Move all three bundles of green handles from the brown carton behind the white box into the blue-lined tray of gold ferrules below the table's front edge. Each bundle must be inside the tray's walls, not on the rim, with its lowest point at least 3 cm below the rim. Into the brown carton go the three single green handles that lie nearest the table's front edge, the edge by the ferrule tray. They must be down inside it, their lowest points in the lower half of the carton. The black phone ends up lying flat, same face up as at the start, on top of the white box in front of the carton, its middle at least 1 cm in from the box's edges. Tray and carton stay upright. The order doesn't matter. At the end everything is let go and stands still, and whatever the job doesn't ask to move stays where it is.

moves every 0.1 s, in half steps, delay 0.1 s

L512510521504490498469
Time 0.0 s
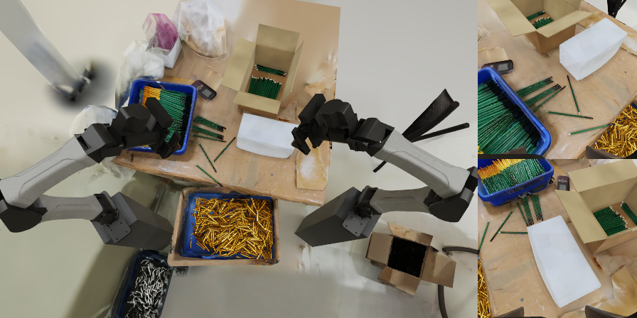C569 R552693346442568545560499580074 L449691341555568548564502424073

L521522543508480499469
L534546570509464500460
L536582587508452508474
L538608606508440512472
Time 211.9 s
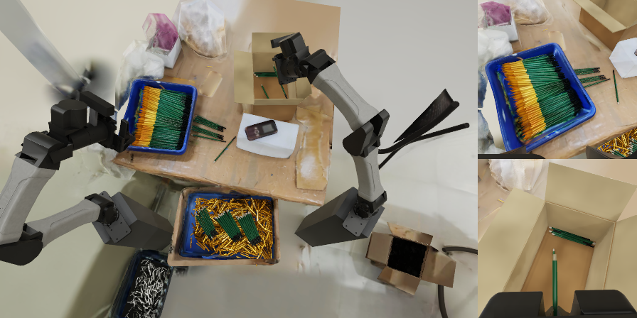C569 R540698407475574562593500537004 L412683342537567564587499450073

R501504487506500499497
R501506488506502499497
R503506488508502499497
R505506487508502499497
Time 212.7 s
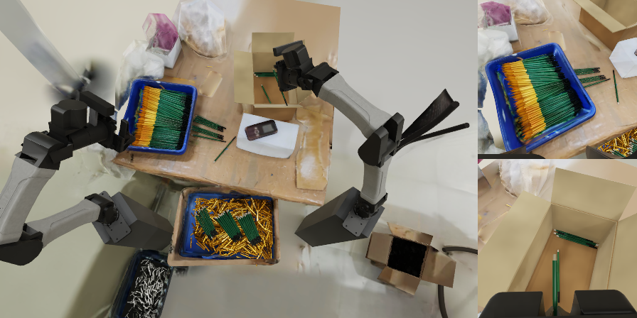C569 R540699402471568568593501538004 L412683342537567564587499450073

R507514486510504498497
R507516486510504498497
R507518486510504498497
R507524486508504499497
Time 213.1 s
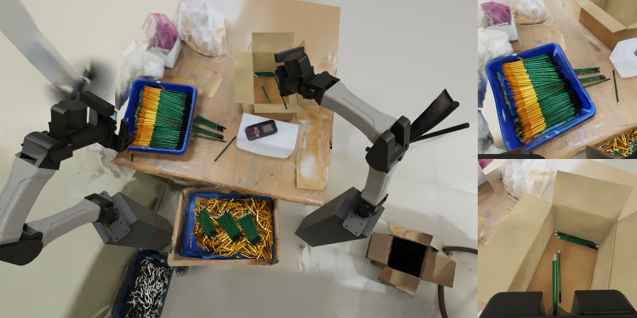C569 R540700400470563571593501538004 L412683342537567564587499450073

R507528486507504497497
R508522492505504496497
R505516498502504495497
R506508504
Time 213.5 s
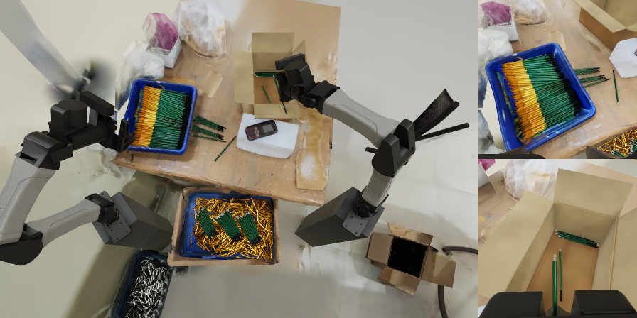C569 R540703397470561573593501538004 L412683342537567564587499450073

R504506505
R504506505
R504506505
R503506503
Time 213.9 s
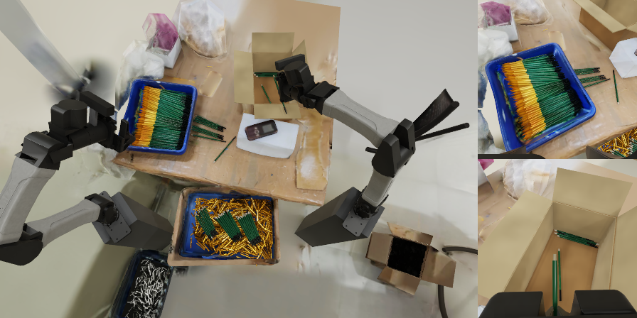C569 R541703398471561574593500537004 L412683342537567564587499450073

R502504504
R501504502
R501504502
R498504501
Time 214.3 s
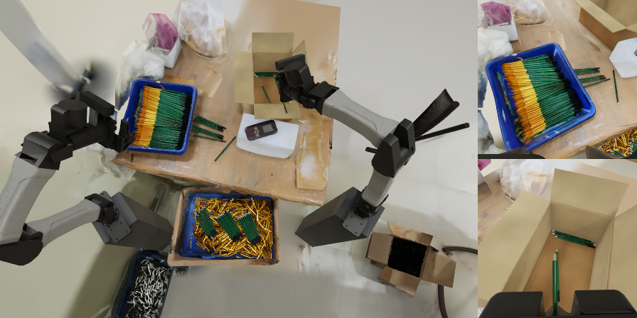C569 R541703398472561574593499536004 L412683342537567564587499450073

R498504501
R498504501
R498504501
R498504501
R498504501
R498504501
R500486504501500502497
R501466508503500503497
R499456522
R497446537502502504497
R489452549502504504497
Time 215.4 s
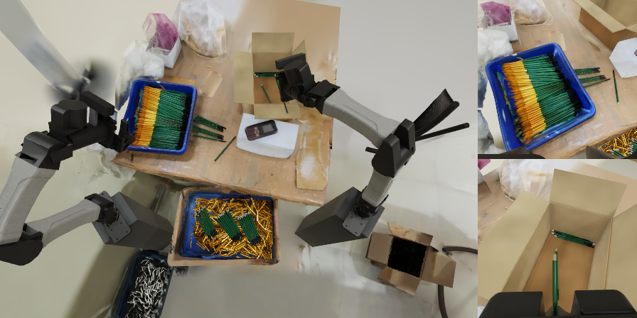C569 R541698398472560575593499536004 L412683342537567564587499450073

R493476553
R498500555495504498497
R501508556494504496497
R496506561495504498497
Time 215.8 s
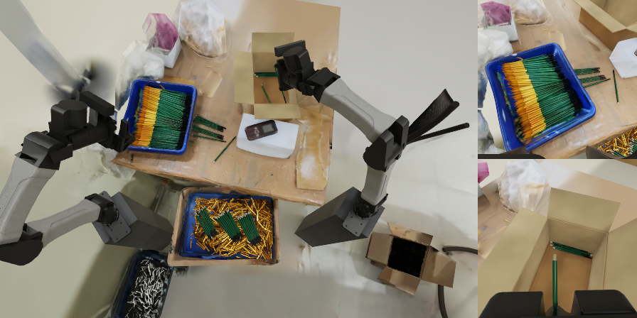C569 R540695406474561575594499533004 L412683342537567564587499450073

R497504563
R497512567498502501497
R500522570496502502497
R502538569496502502497
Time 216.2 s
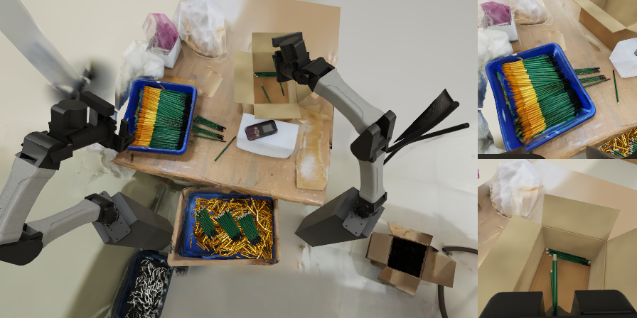C569 R539695414476562575595499531004 L412683342537567564587499450073

R501550565496502502497
R501558556495502502497
R497562552
R494562544
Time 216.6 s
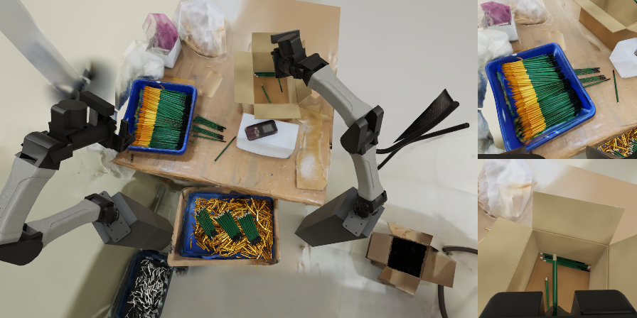C569 R539703423478563574596500528004 L412683342537567564587499450073

R493566538497500503497
R497570528
R498580521494502501497
R506572513493502499497
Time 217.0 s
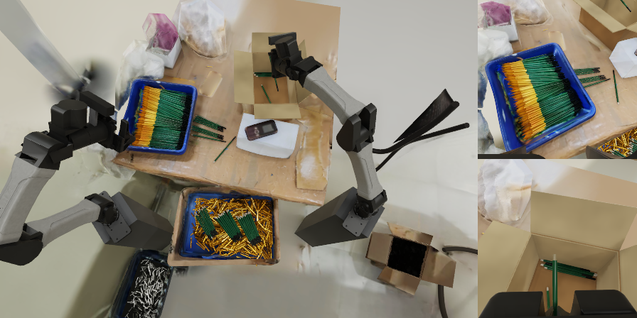C569 R536710428476560576596502528004 L412683342537567564587499450073

R510562507490500498497
R511548504490500498497
R510538507493502499497
R510536507493502499497
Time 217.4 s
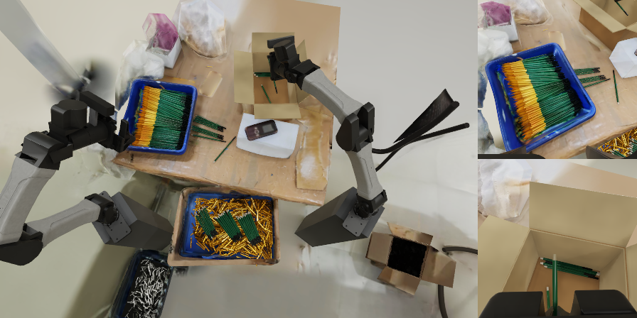C569 R536713428477561576596502528004 L412683342537567564587499450073

R510536507493502499497
R509534505493500499497
R505524502
R500510500
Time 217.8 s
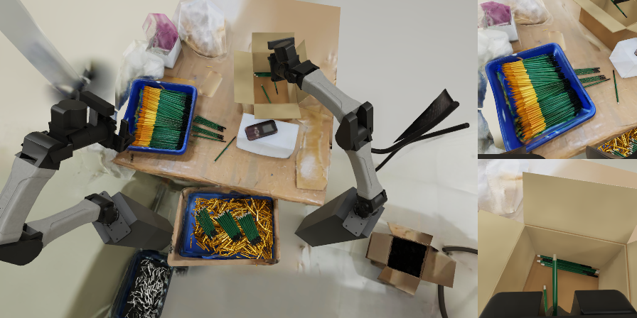C569 R538717429478563574596502528004 L412683342537567564587499450073

hold
R497498497
hold
hold
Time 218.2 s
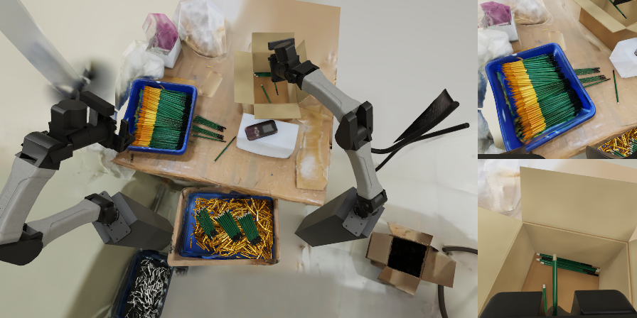C569 R538718429477564573596502528004 L412683342537567564587499450073

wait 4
R499518498497500499497
R500538500493500499497
R501560497490500498497
R501578497488500497497
R503584497487502495497
R503580497487502495497
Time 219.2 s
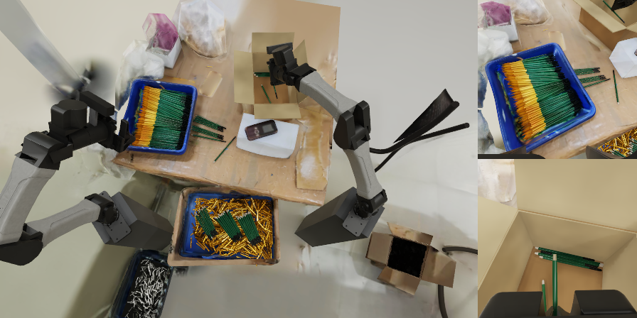C569 R538727428479568570596502528004 L412683342537567564587499450073

R505574498487500495497
R505570498489500494497
R505556498491500495497
R506542499494502496497
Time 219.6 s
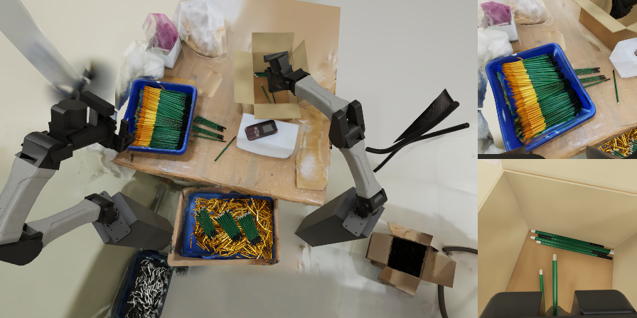C569 R538739427481574565596500528004 L412683342537567564587499450073

R507528501
R505524502497502497497
R507526501
R507528501497500497497
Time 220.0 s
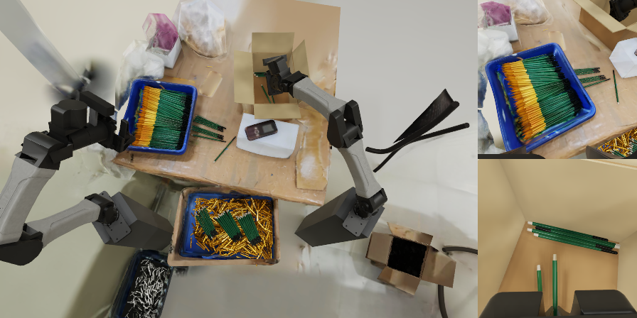C569 R538742427482575564596500527004 L412683342537567564587499450073

R507522501
R507516501
R507516501
R507516501
R507516501
R507516501
R507514501
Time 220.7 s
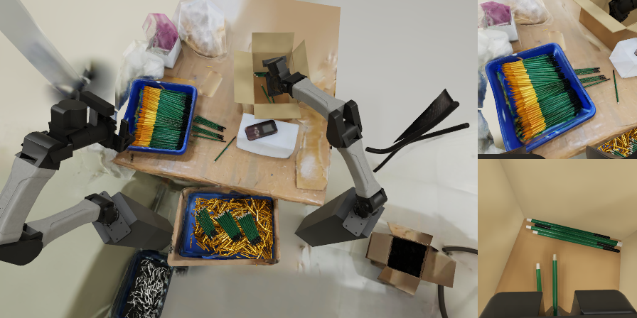C569 R538744427482575563596500528004 L412683342537567564587499450073

R507512501
R504508500
R502504499
hold
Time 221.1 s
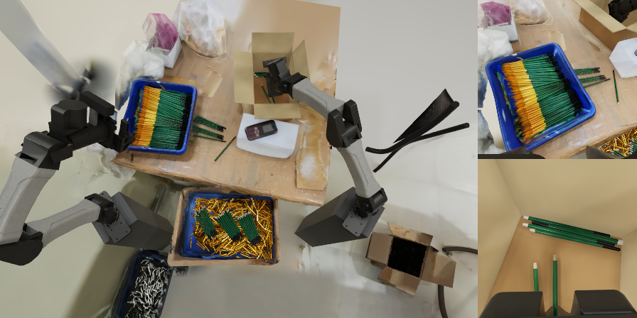C569 R539745427482576563596500527004 L412683342537567564587499450073

hold
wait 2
R500498500500500500517
R500498500500500500517
R500498500500500500515
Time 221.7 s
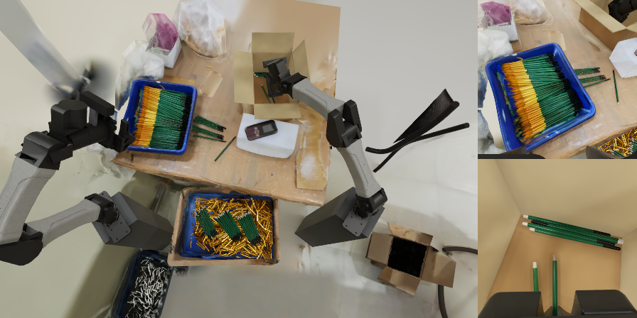C569 R539746427483576563596500527023 L412683342537567564587499450073

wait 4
R498482501503500501500
R498468501505500502500
R496442502509500505500
R496416502512500508500
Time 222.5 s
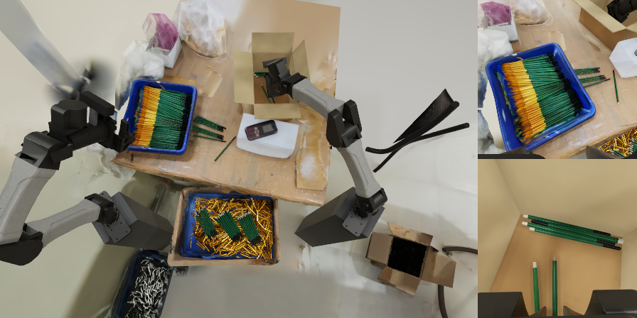C569 R539746426483576562596500527020 L412683342537567564587499450073

R494384501518500512500
R492356501522500514500
R482328499526498515500
R474312492527498516500
